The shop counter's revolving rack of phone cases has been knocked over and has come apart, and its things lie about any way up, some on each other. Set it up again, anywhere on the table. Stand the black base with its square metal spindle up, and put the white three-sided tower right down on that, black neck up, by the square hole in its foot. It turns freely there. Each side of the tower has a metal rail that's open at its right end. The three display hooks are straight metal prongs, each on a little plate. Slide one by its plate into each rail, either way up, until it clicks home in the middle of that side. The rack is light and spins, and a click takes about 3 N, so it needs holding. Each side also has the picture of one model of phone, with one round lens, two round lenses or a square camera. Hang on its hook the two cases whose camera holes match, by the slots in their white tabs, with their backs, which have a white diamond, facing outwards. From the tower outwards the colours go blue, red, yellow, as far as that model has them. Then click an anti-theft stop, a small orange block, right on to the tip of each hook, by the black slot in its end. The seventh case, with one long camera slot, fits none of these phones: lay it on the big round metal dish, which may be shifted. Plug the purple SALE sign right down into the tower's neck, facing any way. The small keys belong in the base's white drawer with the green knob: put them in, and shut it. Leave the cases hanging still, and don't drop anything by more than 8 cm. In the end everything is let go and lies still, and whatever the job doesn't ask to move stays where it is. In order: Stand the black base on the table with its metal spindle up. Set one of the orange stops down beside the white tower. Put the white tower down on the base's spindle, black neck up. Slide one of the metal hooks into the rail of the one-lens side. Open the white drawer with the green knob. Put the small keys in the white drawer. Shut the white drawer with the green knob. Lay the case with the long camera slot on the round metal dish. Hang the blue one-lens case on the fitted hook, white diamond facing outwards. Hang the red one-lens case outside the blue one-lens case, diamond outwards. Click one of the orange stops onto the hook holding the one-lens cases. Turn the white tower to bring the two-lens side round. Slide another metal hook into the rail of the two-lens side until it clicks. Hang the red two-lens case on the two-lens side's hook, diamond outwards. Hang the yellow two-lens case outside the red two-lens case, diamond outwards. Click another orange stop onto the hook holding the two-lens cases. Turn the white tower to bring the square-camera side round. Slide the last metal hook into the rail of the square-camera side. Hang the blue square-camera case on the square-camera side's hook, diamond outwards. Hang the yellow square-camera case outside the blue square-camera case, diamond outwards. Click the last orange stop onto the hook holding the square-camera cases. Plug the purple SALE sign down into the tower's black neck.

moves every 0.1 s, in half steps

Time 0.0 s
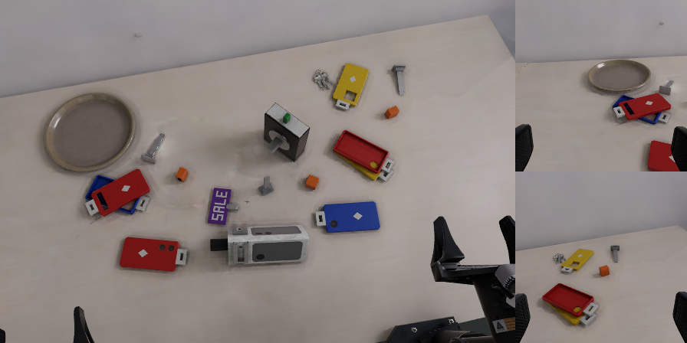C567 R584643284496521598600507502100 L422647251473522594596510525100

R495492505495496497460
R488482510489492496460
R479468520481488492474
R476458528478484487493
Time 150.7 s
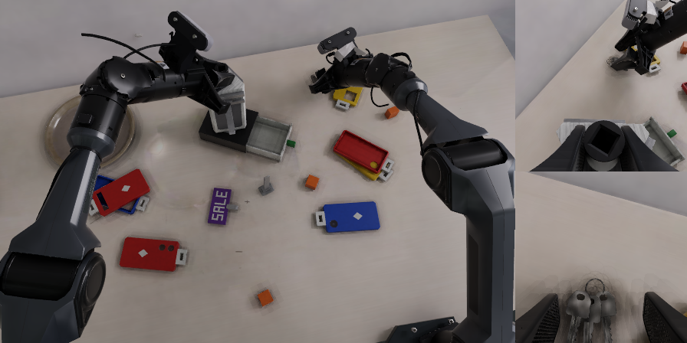C567 R544690389466576556585499552057 L488644355562558553564500423024

R487520495496496497500
R488518491494496499500
R489516492496496499500
R489514492496496499500
R489516492494496499500
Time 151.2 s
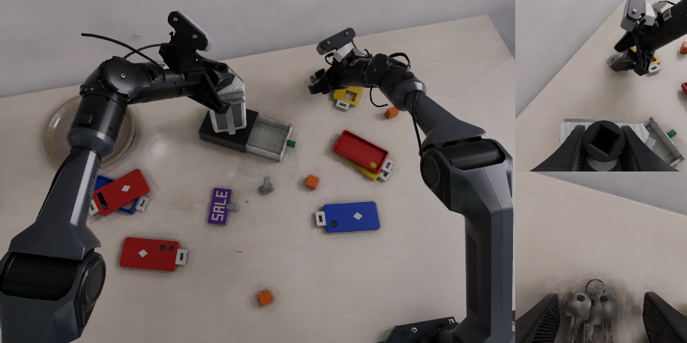C567 R543691389467576555585499553057 L488644355562558553564500423024

R489514492
R493510494
R496504497
hold
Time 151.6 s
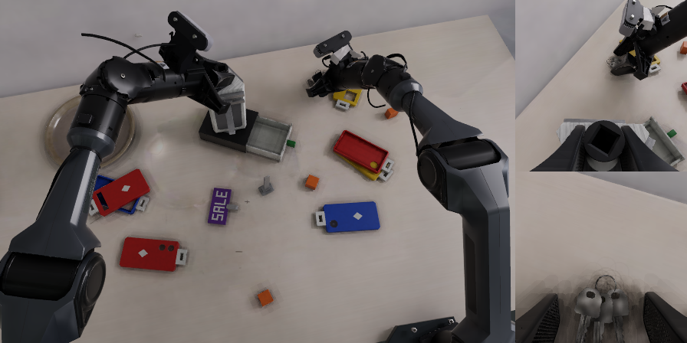C567 R542693388466578553584500554057 L488644355562558553564500423024

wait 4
R507490495
R513482488502502500500
R517470479
R519458477
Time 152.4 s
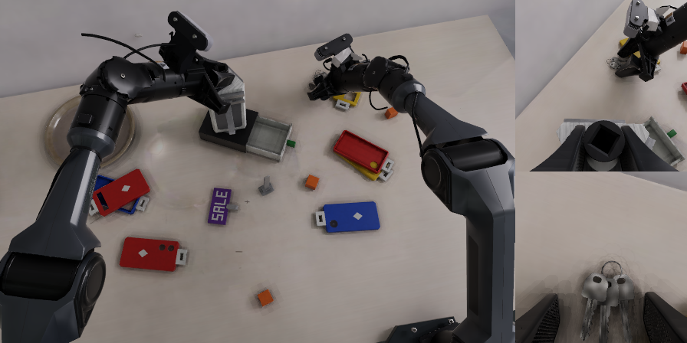C567 R542692385466579551583500555057 L488644355562558553564500423024

R523444478
R529438477506504501500
R525452487506504501500
R519470498506504501500
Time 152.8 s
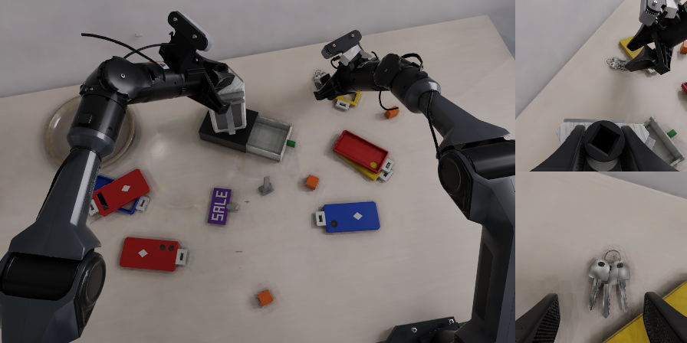C567 R545685381466579552583500555057 L488644355562558553564500423024

R513484505
R511488506
R511488506
R511488506
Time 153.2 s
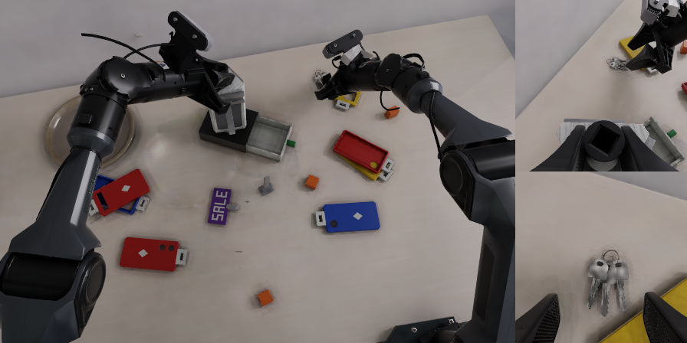C567 R545685381466578552584500555057 L488644355562558553564500423024

R509488506
R505492503
R502496502
hold
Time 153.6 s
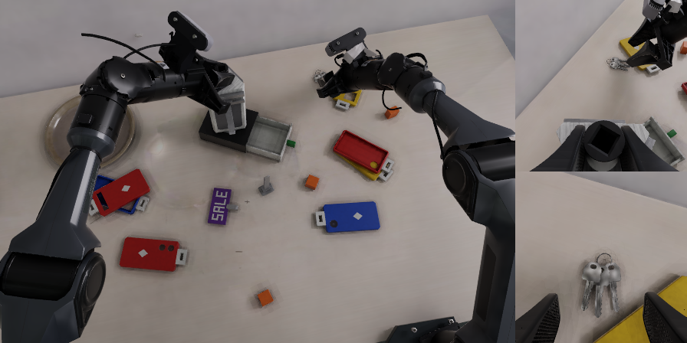C567 R546683382466577554584499554057 L488644355562558553564500423024

hold
hold
R492512509
R484524517
R481532521
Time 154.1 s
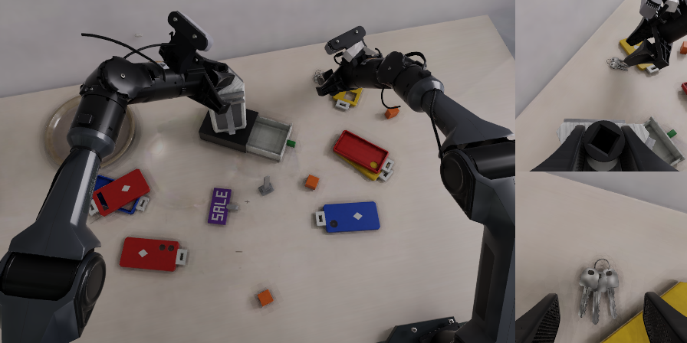C567 R546684384466577555585499553057 L488644355562558553564500423024

R480538518
R485532511
R484528509
R484524509
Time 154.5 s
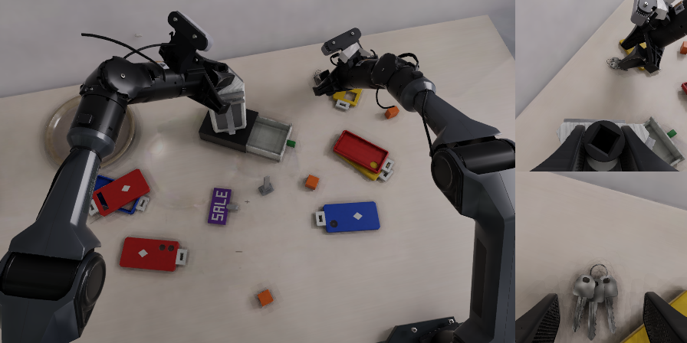C567 R545688386466577555585500553057 L488644355562558553564500423024

R483524511
R485522505
R485522503
R485524503
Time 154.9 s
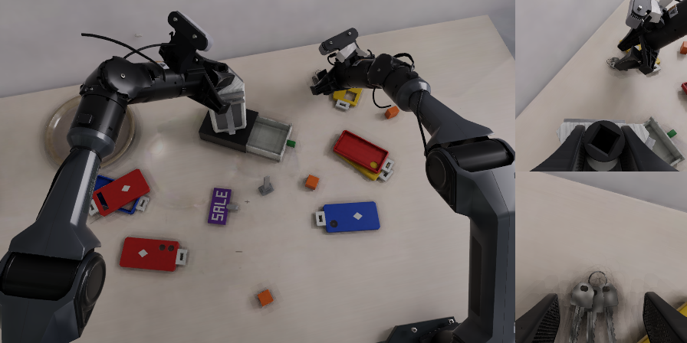C567 R544690388467576555585499553057 L488644355562558553564500423024

R485524505
R485524505
R485520501
R487518495
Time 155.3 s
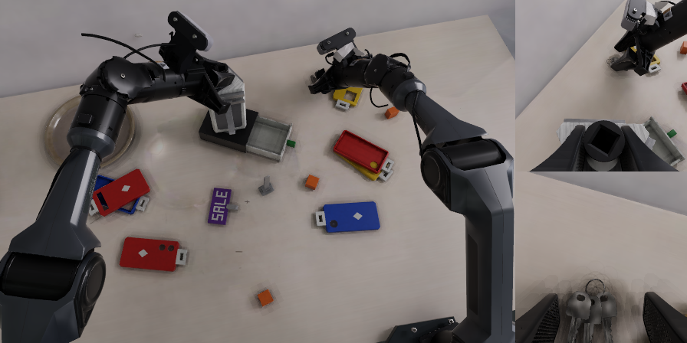C567 R543691389467576556585499552057 L488644355562558553564500423024

R489516494494496499500
R489516494494496499500
R489516492494496499500
R489516492496496499500
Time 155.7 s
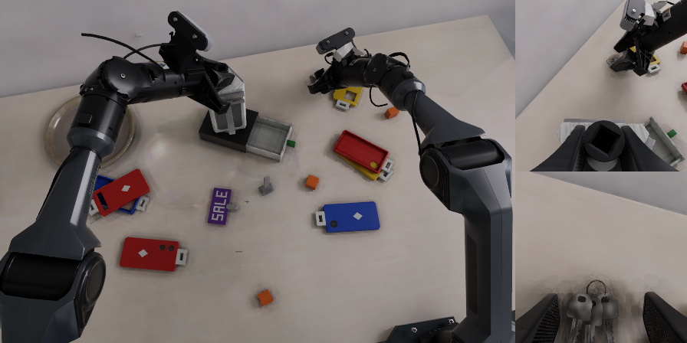C567 R543691389466576555585499553057 L488644355562558553564500423024

R491514492
R493510494
R496504497
hold
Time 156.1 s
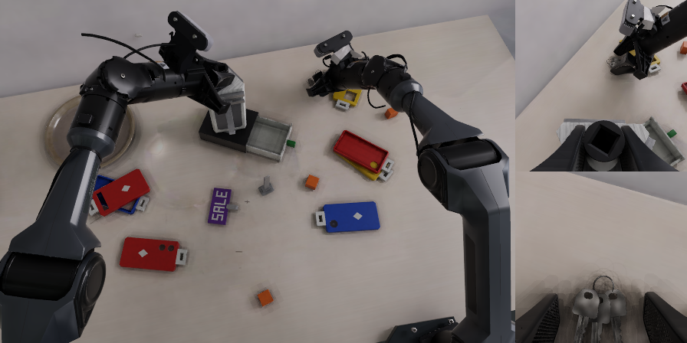C567 R542693389466577554584500554057 L488644355562558553564500423024

hold
hold
hold
R505490495
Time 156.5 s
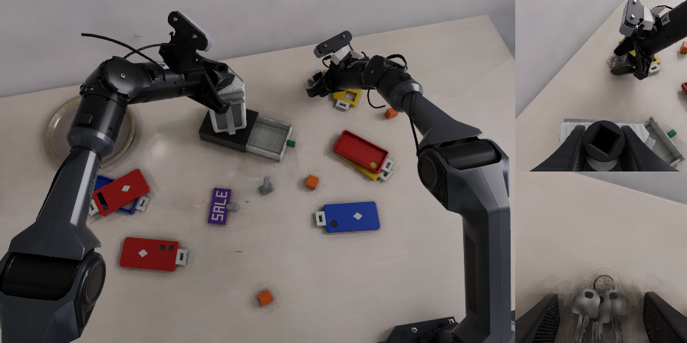C567 R542693388466577553584500554057 L488644355562558553564500423024

R513480488
R518468481
R519456477
R526446475
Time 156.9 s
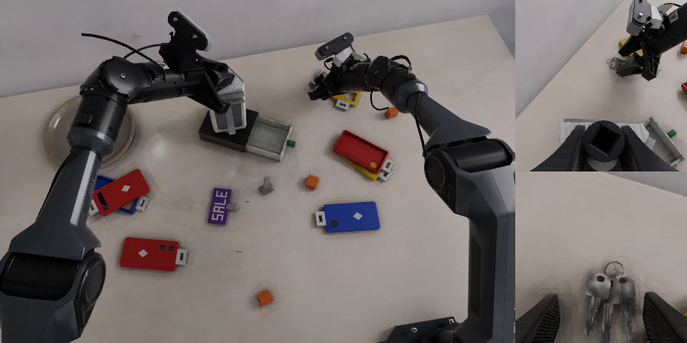C567 R542690384465578551583500556057 L488644355562558553564500423024

R532442474504506501500
R528456485504506501500
R521470498504506501500
R515482505504504501500
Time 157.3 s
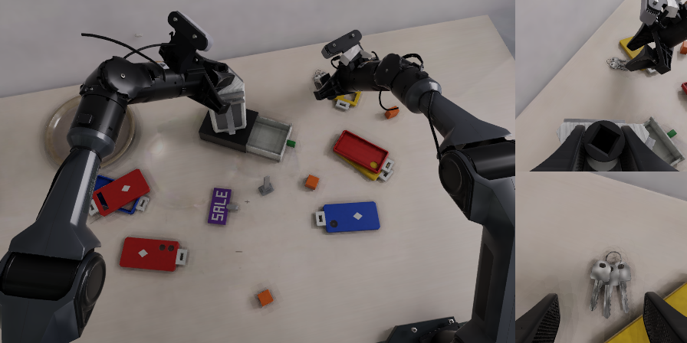C567 R544685381465578552583500555057 L488644355562558553564500423024

R515488505
R513488505
R513488505
R511488506
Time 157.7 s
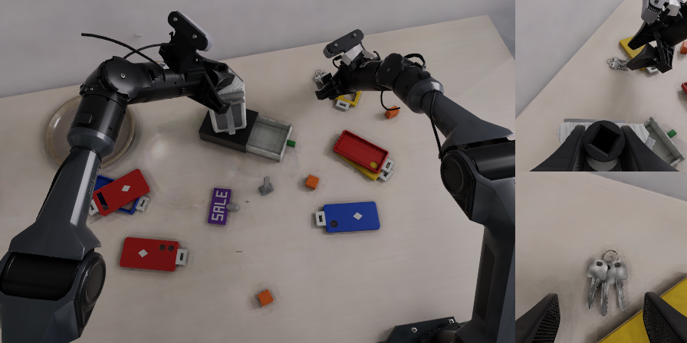C567 R545685381465578552583500555057 L488644355562558553564500423024

R507492506
R504494503
hold
hold
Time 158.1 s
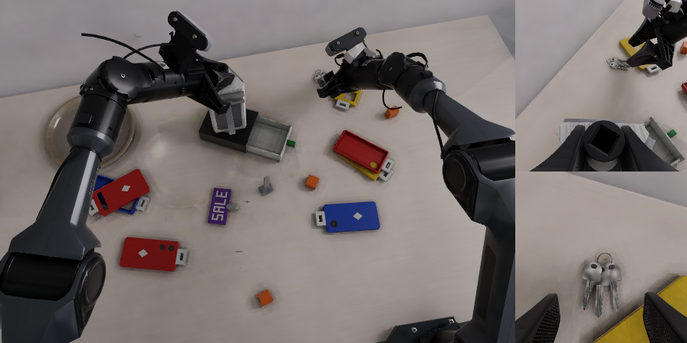C567 R546683382466577553584500554057 L488644355562558553564500423024

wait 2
R492512509
R484524517
R481532523
R481540521
R485532511
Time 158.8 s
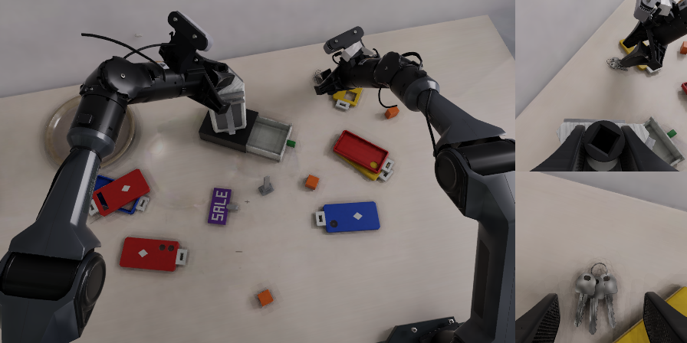C567 R545687385466577554585501553057 L488644355562558553564500423024

R484528509
R484524509
R483526511
R485522505
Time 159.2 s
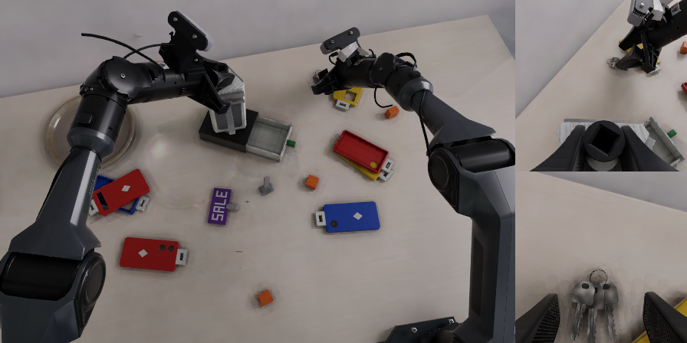C567 R544689387466577555585500552057 L488644355562558553564500423024

R485524503
R485524505
R484524507
R485524505
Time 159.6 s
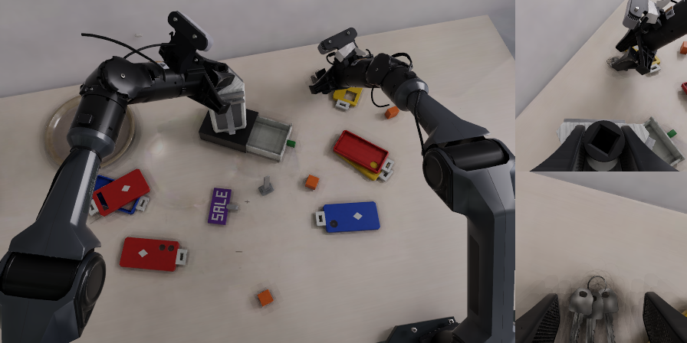C567 R544690389466576555585500552057 L488644355562558553564500423024

R486522499496496497500
R487518495496496497500
R489516494496494497500
R489516494496494497500
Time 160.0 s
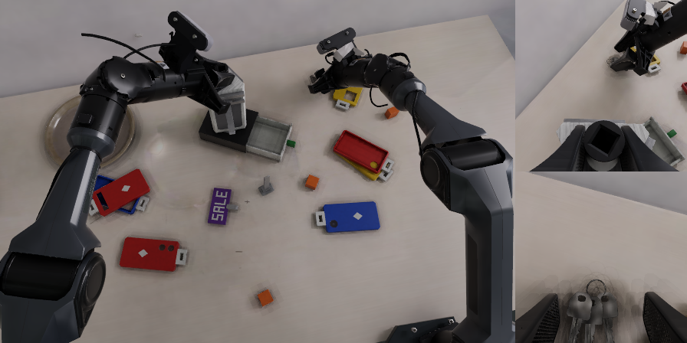C567 R543691389467576556585500552057 L488644355562558553564500423024

R489516494496494497500
R489516492496496497500
R491514492
R493508494
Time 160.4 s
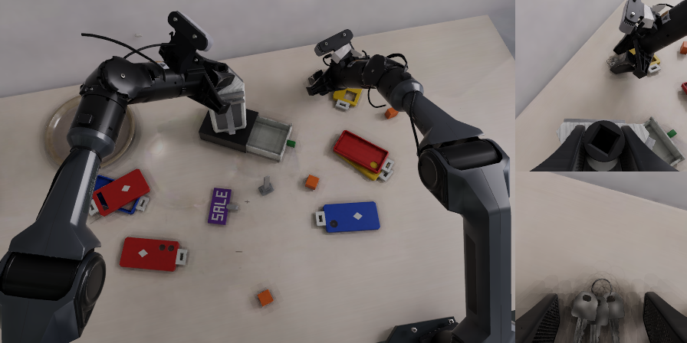C567 R542692389466577554585499553057 L488644355562558553564500423024

R497506495
hold
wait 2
R508492493
R515482489
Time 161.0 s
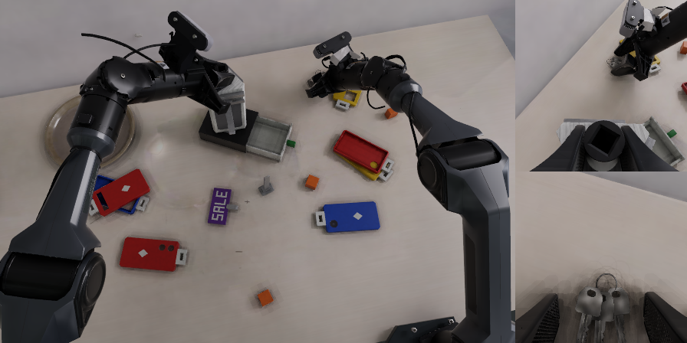C567 R542693388466578553584500554057 L488644355562558553564500423024

R518468481
R519456479
R523444478
R529436477505504503500
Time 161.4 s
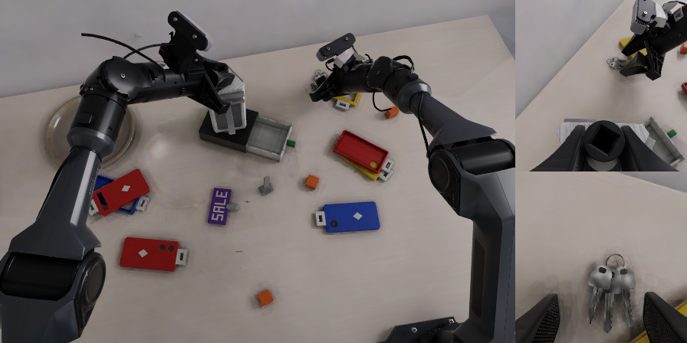C567 R543689382466579551583500555057 L488644355562558553564500423024

R525450487505504503500
R518466500506504501500
R513478507506504501500
R511484508504504501500
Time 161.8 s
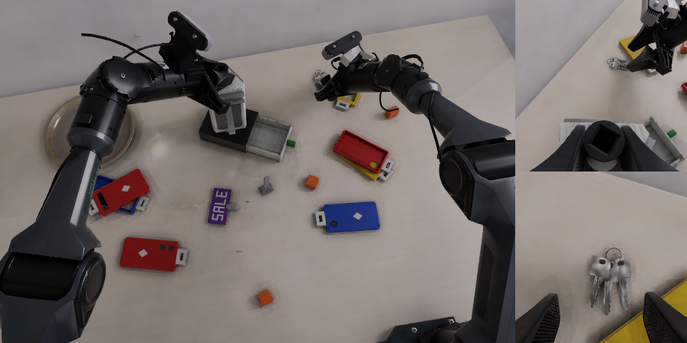C567 R545686380466579551583500555057 L488644355562558553564500423024

R511484508504504501500
R510482510504504501500
R511484508
R509488508
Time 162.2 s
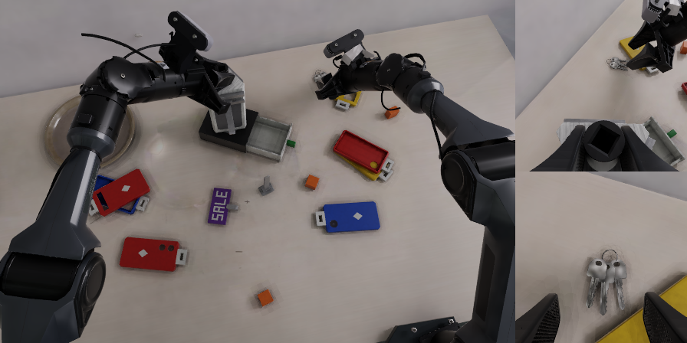C567 R546684381466578552584500555057 L488644355562558553564500423024

R505492505
R502496502
hold
hold
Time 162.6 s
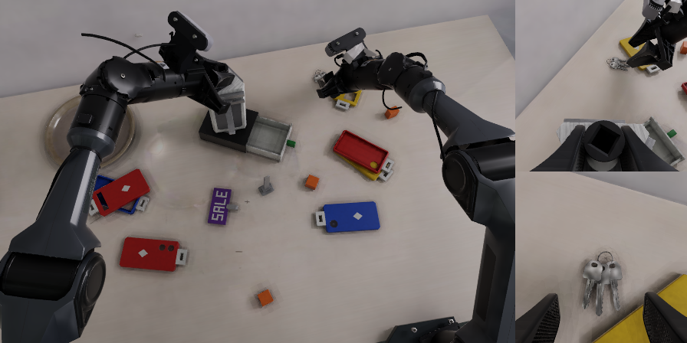C567 R546684381466578553584500554057 L488644355562558553564500423024

hold
R492510511
R484522519502502500500
R479534520
R481548514
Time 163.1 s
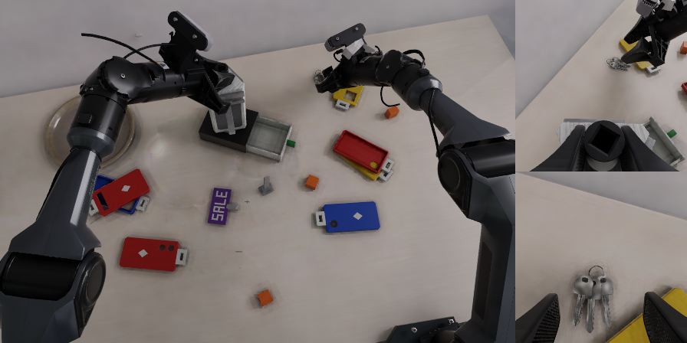C567 R546684385467576556585499552057 L488644355562558553564500423024

R483542505
R481536504
R483532505
R483532505
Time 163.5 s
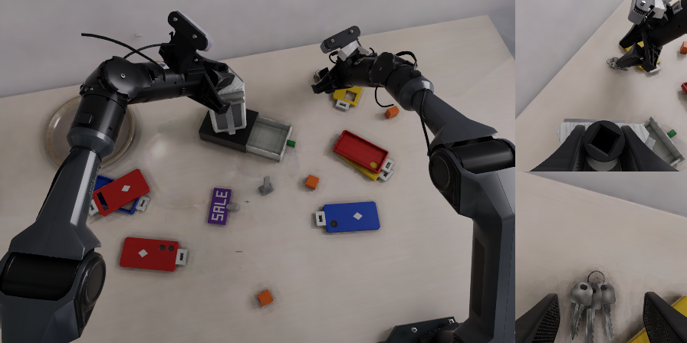C567 R545687387467576556585499552057 L488644355562558553564500423024

R484530499
R484530499
R484530501
R483530503
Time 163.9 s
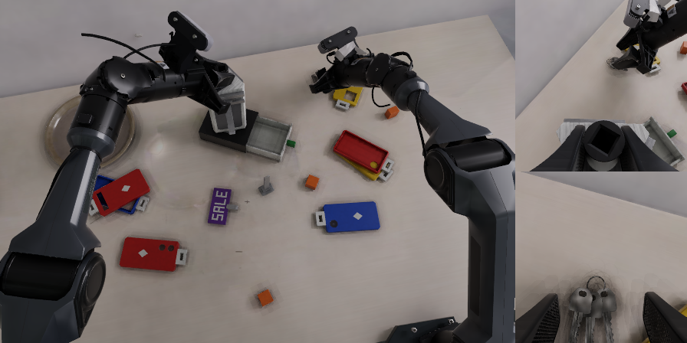C567 R544689388467576556585498552057 L488644355562558553564500423024

R484530501
R487528495494498499500
R488526491494498501500
R488524489494498501500
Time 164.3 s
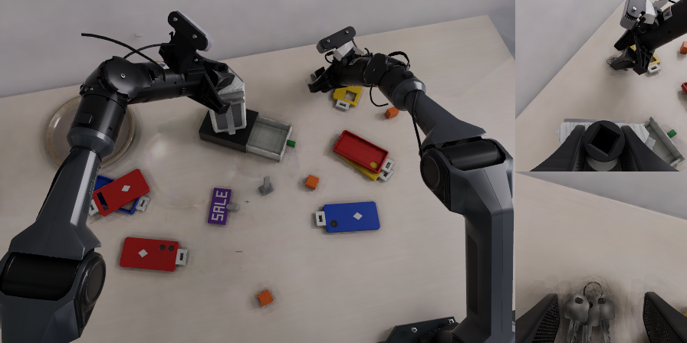C567 R544690390468576557586498551057 L488644355562558553564500423024

R488522489494496499500
R488522489494496501500
R488522489494496501500
R488520487494496499500
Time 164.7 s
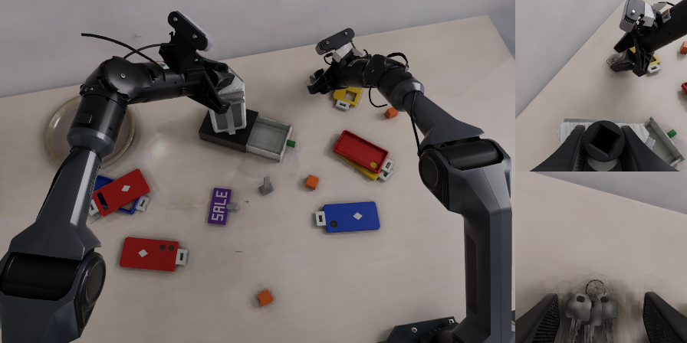C567 R543692389468577555585499552057 L488644355562558553564500423024

R491512492
R495504495
hold
hold
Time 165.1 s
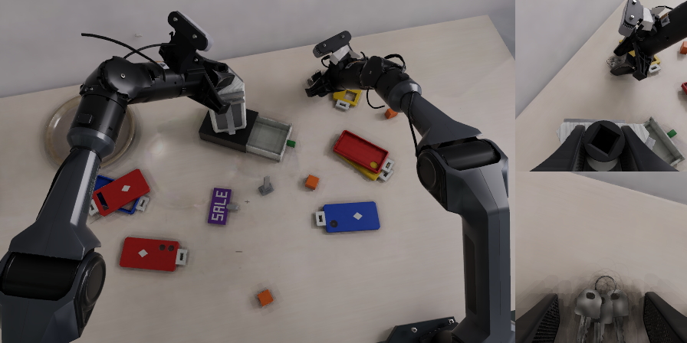C567 R542693388467578554585499553057 L488644355562558553564500423024

hold
R507490495
R515480489500502500500
R516470481
R517458477
R523446476
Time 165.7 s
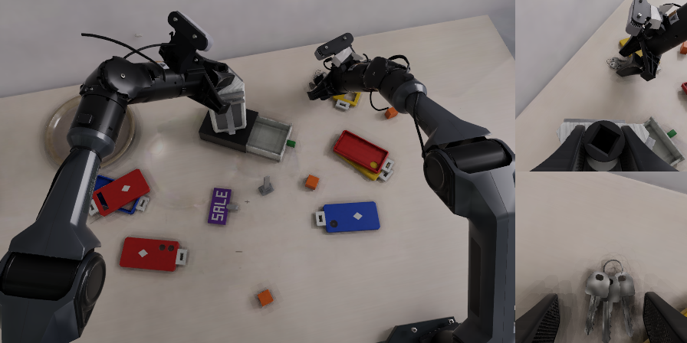C567 R542691385467579552584500554057 L488644355562558553564500423024

R530440474
R526454485506504501500
R519470498506504501500
R513482507506504501500
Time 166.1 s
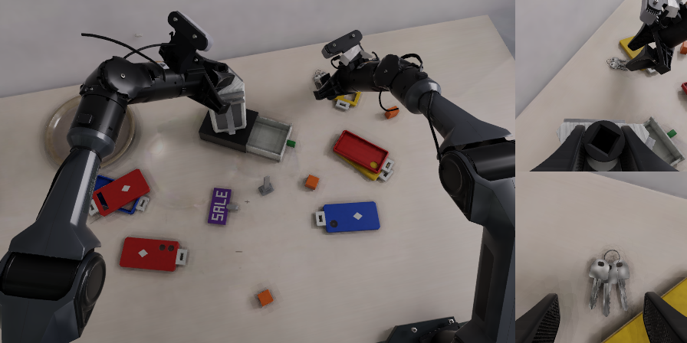C567 R545685381467579552584500554057 L488644355562558553564500423024

R511488506
R511488506
R511488506
R509488506
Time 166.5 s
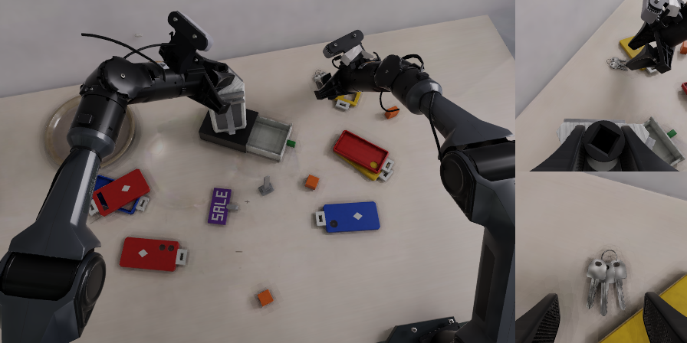C567 R545685381467578553585500553057 L488644355562558553564500423024

R507492506
R504496503
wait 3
R492512509
R484524517
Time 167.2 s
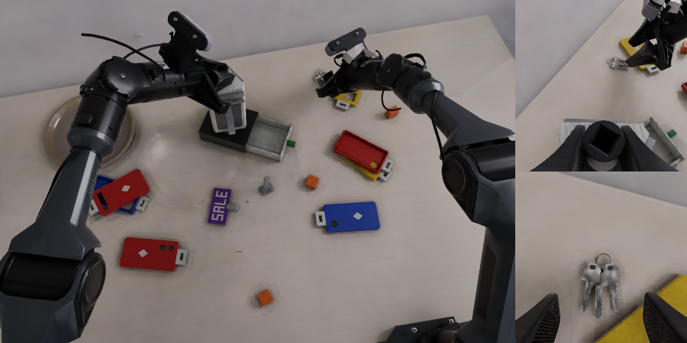C567 R546684382467577555585499552057 L488644355562558553564500423024

R479530522
R480538518
R483532511
R484530509
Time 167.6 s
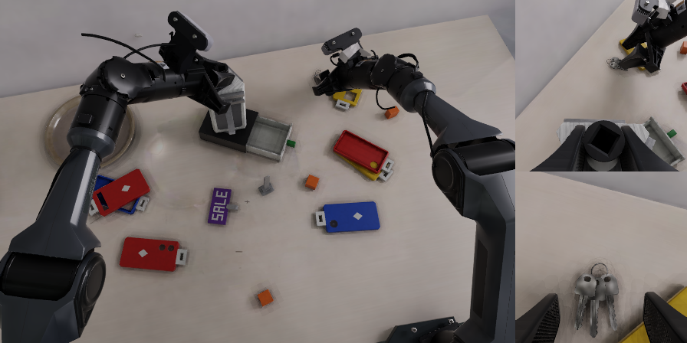C567 R545687385467577555586500551057 L488644355562558553564500423024

R483526511
R483526511
R487522505
R487522503
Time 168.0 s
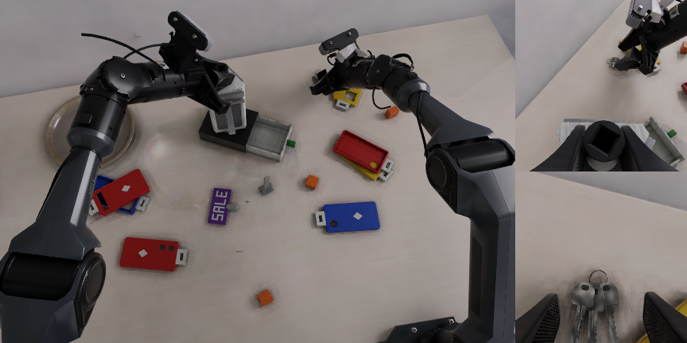C567 R544689387467576556586500551057 L488644355562558553564500423024

R485522505
R484524507
R483526505496496497500
R486522499496496497500
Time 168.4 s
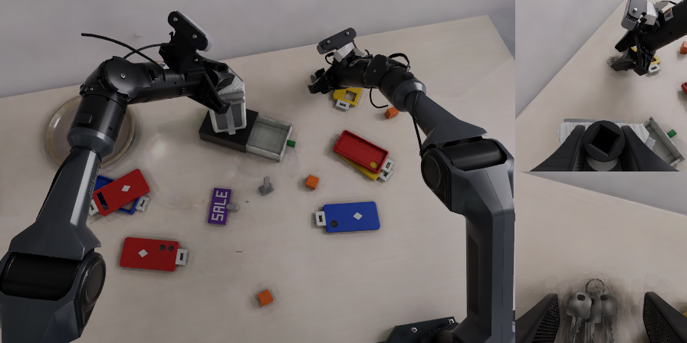C567 R543691389468576556586499551057 L488644355562558553564500423024

R487518495494496499500
R488516491494496499500
R489516492494496499500
R489516492496496499500
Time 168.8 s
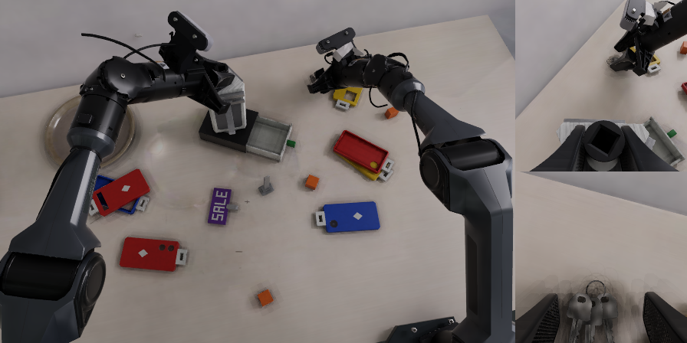C567 R543691389468576556586499551057 L488644355562558553564500423024

R489516492496496499500
R491514492
R493510494
R496504497
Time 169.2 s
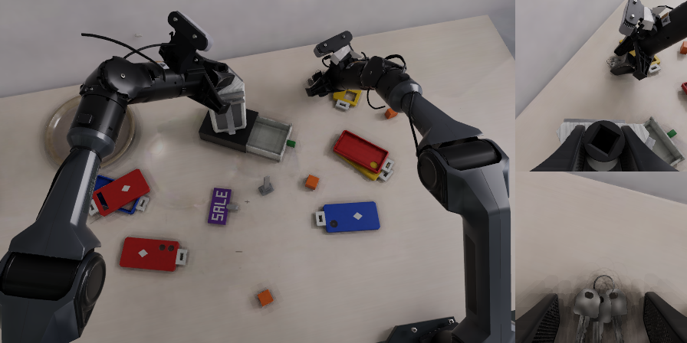C567 R542693388467577554585500552057 L488644355562558553564500423024

hold
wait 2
R507490495
R512480490
R516470481
